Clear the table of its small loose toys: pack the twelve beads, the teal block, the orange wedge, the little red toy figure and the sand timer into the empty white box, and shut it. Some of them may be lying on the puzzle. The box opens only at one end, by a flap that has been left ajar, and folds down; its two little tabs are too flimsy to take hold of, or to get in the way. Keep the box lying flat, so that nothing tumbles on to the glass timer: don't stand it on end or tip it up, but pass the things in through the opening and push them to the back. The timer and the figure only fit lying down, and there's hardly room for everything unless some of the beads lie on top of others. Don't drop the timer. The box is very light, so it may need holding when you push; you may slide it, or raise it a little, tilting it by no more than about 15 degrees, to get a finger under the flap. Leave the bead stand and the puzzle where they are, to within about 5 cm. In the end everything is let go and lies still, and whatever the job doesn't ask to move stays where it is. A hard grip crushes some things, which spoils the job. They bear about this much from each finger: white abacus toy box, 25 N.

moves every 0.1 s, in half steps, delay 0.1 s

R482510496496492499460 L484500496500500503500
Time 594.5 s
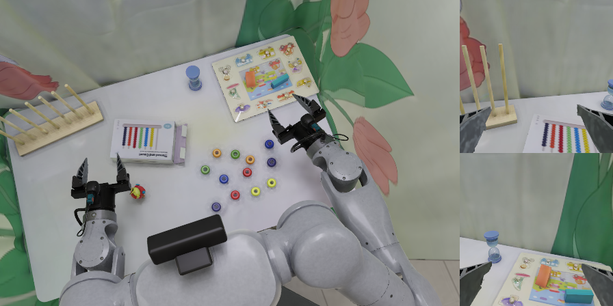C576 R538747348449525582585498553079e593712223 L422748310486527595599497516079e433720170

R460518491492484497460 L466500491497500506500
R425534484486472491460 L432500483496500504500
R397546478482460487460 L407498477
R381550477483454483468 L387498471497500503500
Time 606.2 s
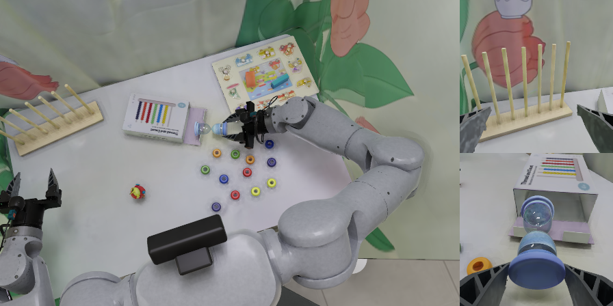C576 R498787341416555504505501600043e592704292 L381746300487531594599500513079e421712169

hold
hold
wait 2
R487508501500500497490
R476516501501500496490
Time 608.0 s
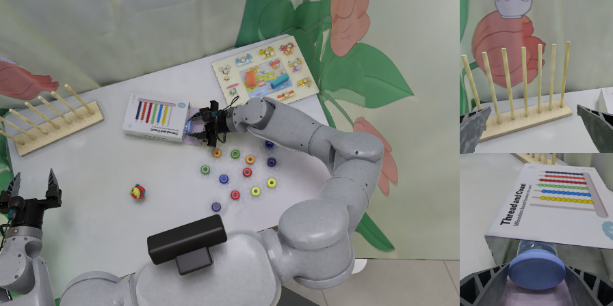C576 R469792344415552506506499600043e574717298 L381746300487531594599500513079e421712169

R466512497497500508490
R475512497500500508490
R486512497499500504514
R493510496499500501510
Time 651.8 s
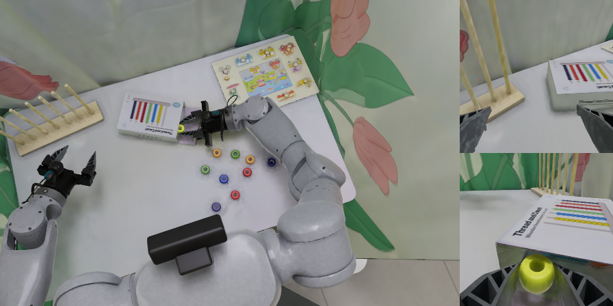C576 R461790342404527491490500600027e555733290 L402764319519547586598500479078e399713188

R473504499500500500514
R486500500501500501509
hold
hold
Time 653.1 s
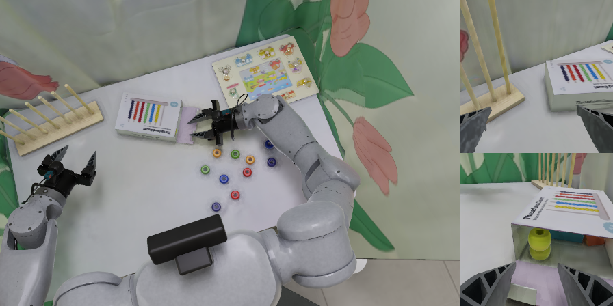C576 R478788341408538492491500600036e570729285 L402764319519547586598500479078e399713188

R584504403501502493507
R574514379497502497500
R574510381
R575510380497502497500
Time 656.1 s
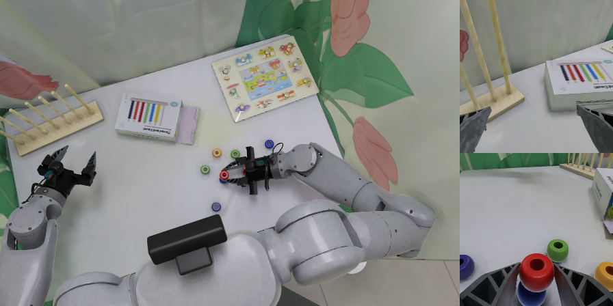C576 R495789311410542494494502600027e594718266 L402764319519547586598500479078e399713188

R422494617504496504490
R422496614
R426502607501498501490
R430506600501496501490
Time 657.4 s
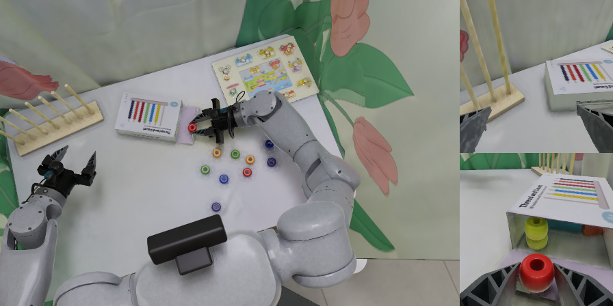C576 R472792344409541491490500600027e563731289 L402764319519547586598500479078e399713188

R452508494499498501490
R446510494
R446510494
R449510494
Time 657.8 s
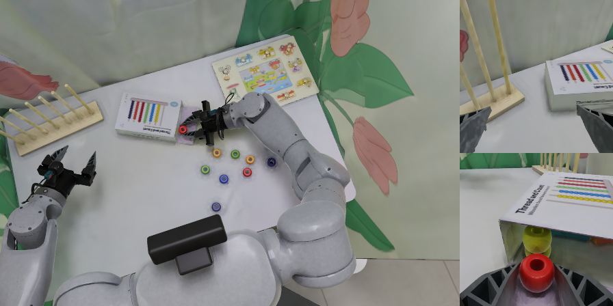C576 R463794343409541490489500599027e557732290 L402764319519547586598500479078e399713188

R462512496
R470512498
R483508500501500501514
R489504500501500501509
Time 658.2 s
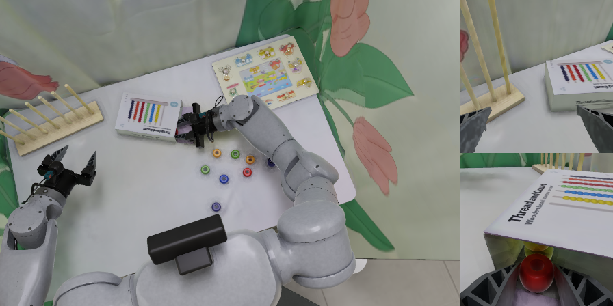C576 R457796342409541490489500599030e552733291 L402764319519547586598500479078e399713188

R496502499
hold
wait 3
R518494501
R538488504
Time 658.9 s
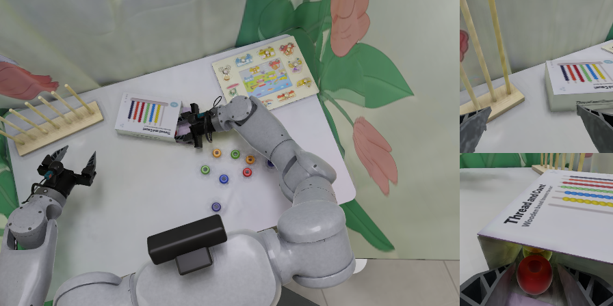C576 R457796342409540490489499599036e552733291 L402764319519547586598500479078e399713188

R566482510
R585476512
R596474489
R602472464499504499500
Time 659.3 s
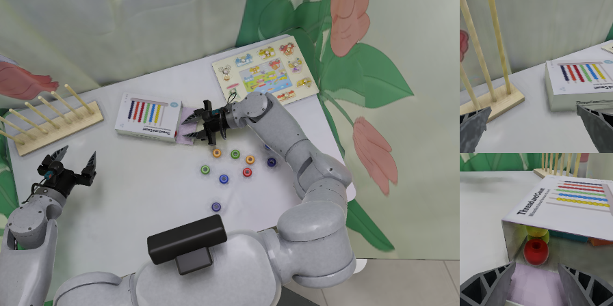C576 R469791343409540490489499599036e562731288 L402764319519547586598500479078e399713188

R582488418499504499506
R560504387500504497506
R543510364497502497500
R544508366497504497500
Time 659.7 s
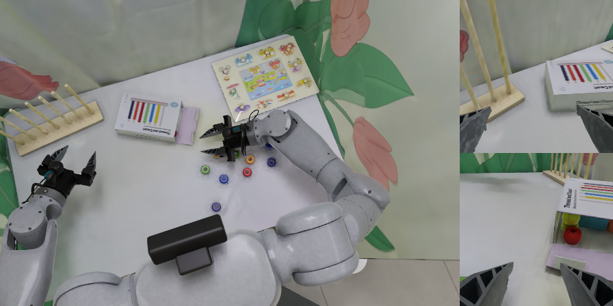C576 R482788326409540493492499600041e581727275 L402764319519547586598500479078e399713188

R544508366
R546508364496502499500e562454421
R541506371496504499500e551452427
R539506374496506499500
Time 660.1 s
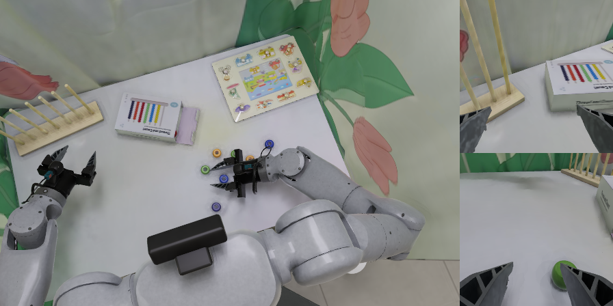C576 R491789298408540497496499600041e596718259 L402764319519547586598500479078e399713188

R531506404
R523506432
R511500472
R504500490
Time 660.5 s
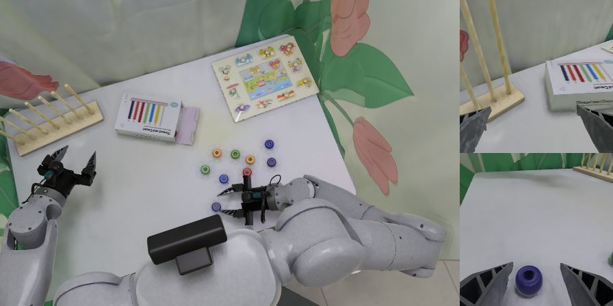C576 R495790284409541497497500600041e601712253 L402764319519547586598500479078e399713188

hold
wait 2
R493516501
R486530500
R482534499
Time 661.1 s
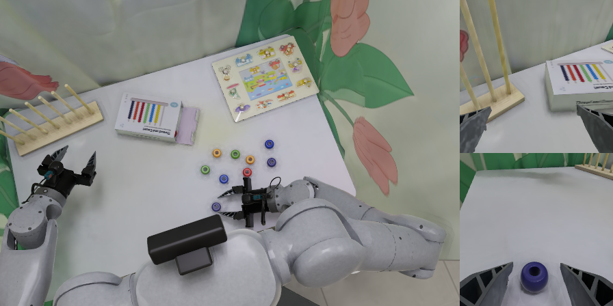C576 R494793283409541497497500600041e600714252 L402764319519547586598500479078e399713188

R483532500
R487520501501502501493
R493508501501502501493
R499504501500500500479
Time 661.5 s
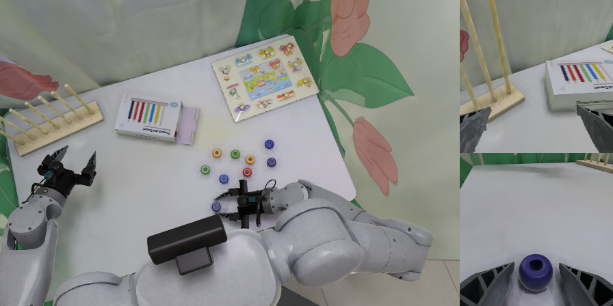C576 R492797283409541498498500600036e597718251 L402764319519547586598500479078e399713188

R500506500500500500482
R499482501500500500491
R500462500500500500491
R490448530500498503491
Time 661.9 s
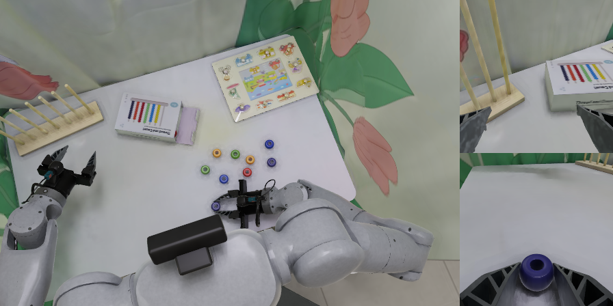C576 R492795284409540498498500600027e597718251 L402764319519547586598500479078e399713188

R484448558500496503490
R471464599503496506490
R463484622503496508490
R459494634503498511490
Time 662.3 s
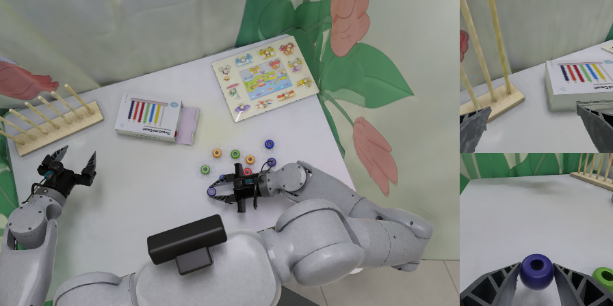C576 R488787296408538495495501600027e595719257 L402764319519547586598500479078e399713188

R454492633503498511490
R454494633501498510490
R453494631501498510490
R454500624501498510490
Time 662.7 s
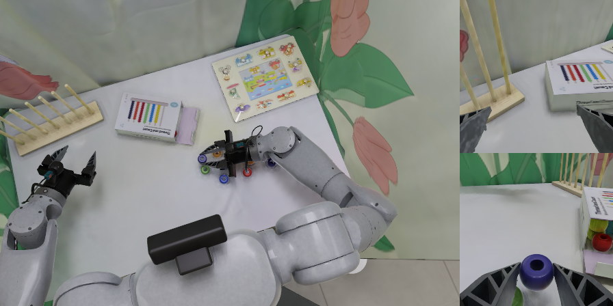C576 R480788324405531492492501600027e578730273 L402764319519547586598500479078e399713188

R456502617501498510490
R464502589501498507490
R473500564500500506490
R484500530
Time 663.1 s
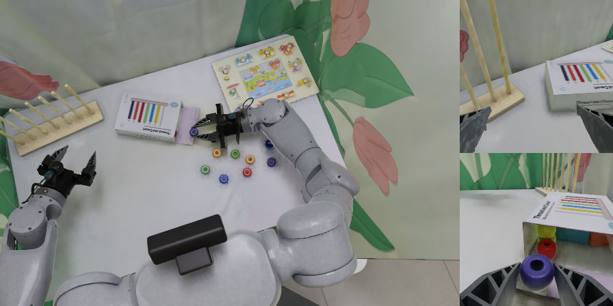C576 R474789342404527490490500599027e563733286 L402764319519547586598500479078e399713188

R491498511
R496498501
hold
hold
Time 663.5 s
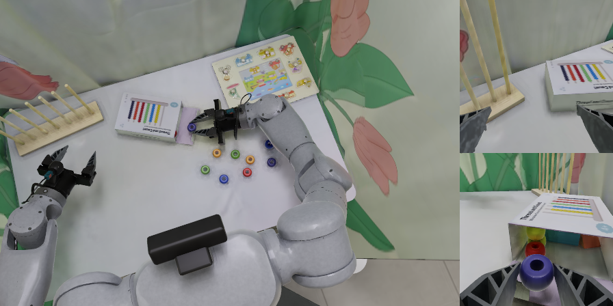C576 R473789344404526491490500600027e559733289 L402764319519547586598500479078e399713188

hold
R477500497
R456502496
R438502491
R434504493
R443506491
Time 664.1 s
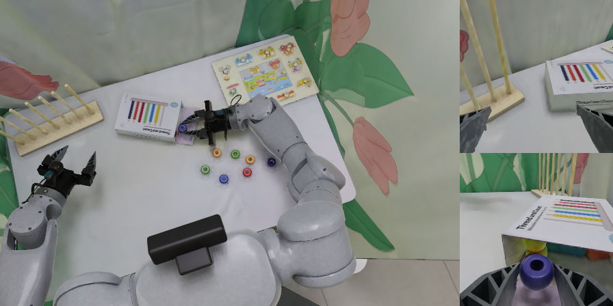C576 R464790343404526491490500600027e555733289 L402764319519547586598500479078e399713188

R455506494
R475504497500498500514
R487502499501498501509
R496502501500500500505
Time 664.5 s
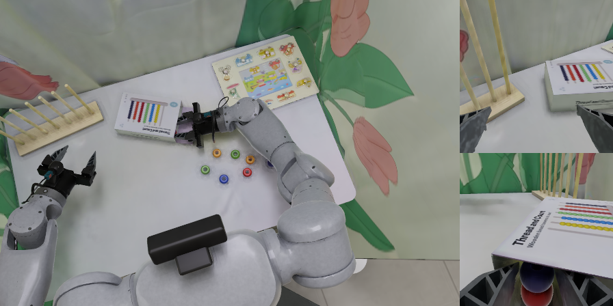C576 R457791342404526490490500599036e550734290 L402764319519547586598500479078e399713188

hold
hold
hold
R520498503
R541498504
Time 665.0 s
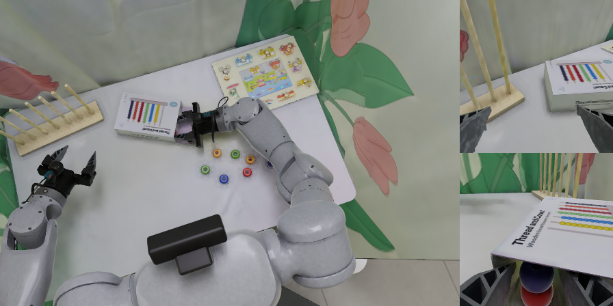C576 R457791342404526489489500599036e551733290 L402764319519547586598500479078e399713188

R574496509501502493500
R592496510503502486500
R617494499503504477500
R630494486503508475500
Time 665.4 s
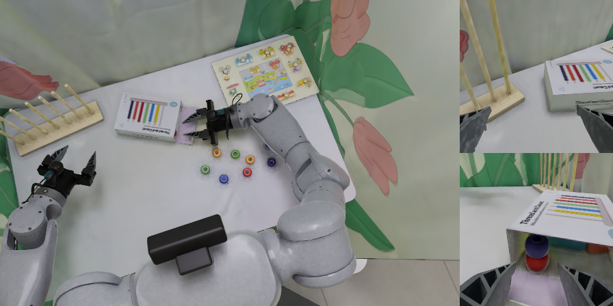C576 R473789343406534491491500600036e564731286 L402764319519547586598500479078e399713188

R636500464501514484507
R635506448500518494507
R633514435499518496500
R632512437499518496500
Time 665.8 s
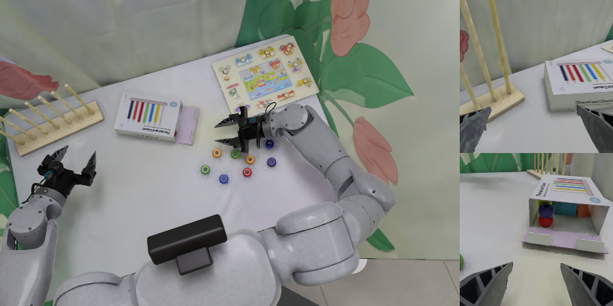C576 R499788335408539503503499600042e586724273 L402764319519547586598500479078e399713188

R630512435497518497500
R630514435496518496500e567436434
R626514437496516496500
R619510441497516497500
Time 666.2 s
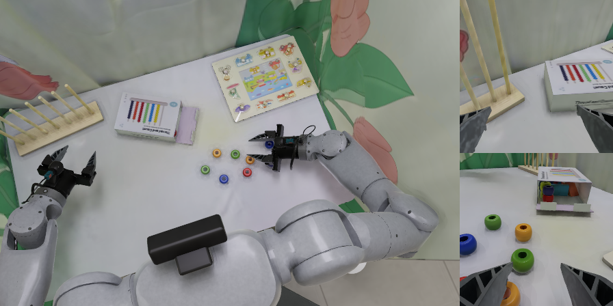C576 R524788325409539516516499599042e600713261 L402764319519547586598500479078e399713188

R589510454496512496500
R562510463496508496500
R530504482
R511504492
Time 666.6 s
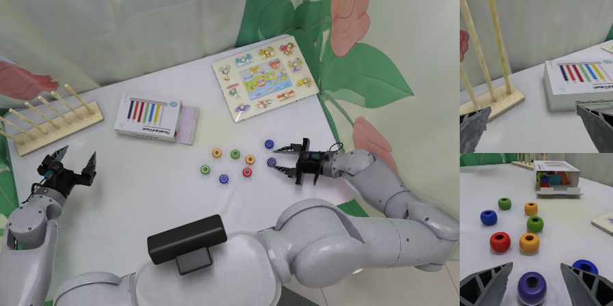C576 R537790318411540521523500597042e605705256 L402764319519547586598500479078e399713188

hold
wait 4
R496514501
R490530504
R484536504
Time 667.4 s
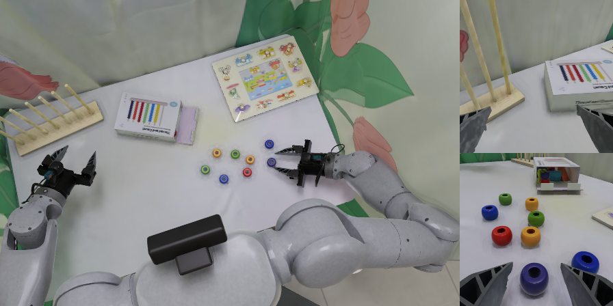C576 R537793318411541521523500597042e604707256 L402764319519547586598500479078e399713188

R484532507
R489518506501500501492
R492508503501500501492
R497506500500500500479
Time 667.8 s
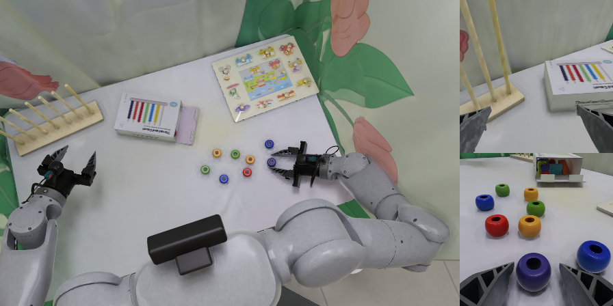C576 R535797319411541521523499597037e601712256 L402764319519547586598500479078e399713188

R499506499500500500482
R499480499500500500490
R499458499499500499490
R466450517499500499490
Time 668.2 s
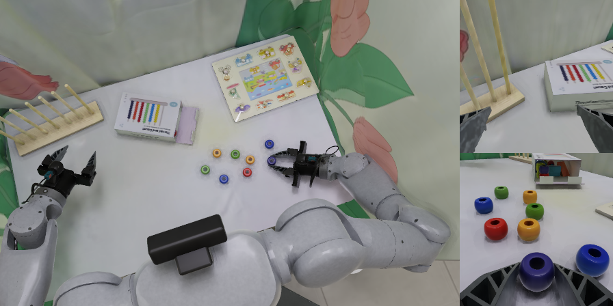C576 R535793319411540522524499597028e602711256 L402764319519547586598500479078e399713188

R432454534500502500490
R398470551501506501490
R382488563501508501490
R371490569503508506490
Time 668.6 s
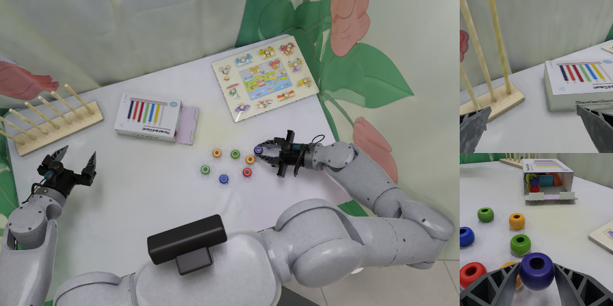C576 R521789327413543525528500596028e601711258 L402764319519547586598500479078e399713188

R370488573503508506490
R370490573501510504490
R372492573503510503490
R377498569504508504490
